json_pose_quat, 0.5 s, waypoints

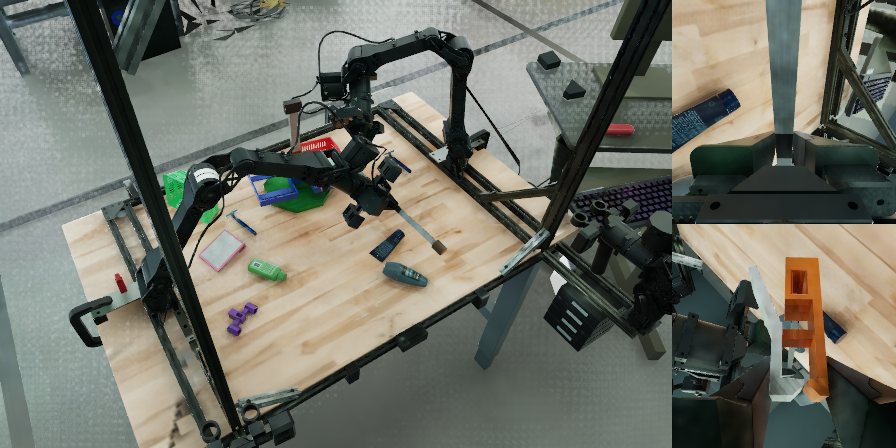R 43 -141 189, -70 40 -60, 21 -68 -70, 26. L -110 -128 129, -30 -71 -64, -2 -67 74, 14. Camera -791 462 1036, 57 -36 -74, -53 -85 0
{"right": {"position": [0.043, -0.141, 0.189], "rotation": [0.320, -0.861, -0.240, 0.315], "gripper": 0.026}, "left": {"position": [-0.110, -0.128, 0.129], "rotation": [0.401, 0.904, -0.068, -0.133], "gripper": 0.014}}

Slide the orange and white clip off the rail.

{"right": {"position": [0.054, -0.138, 0.191], "rotation": [0.319, -0.861, -0.243, 0.313], "gripper": 0.000}, "left": {"rotation": [0.401, 0.904, -0.069, -0.133], "gripper": 0.000}}
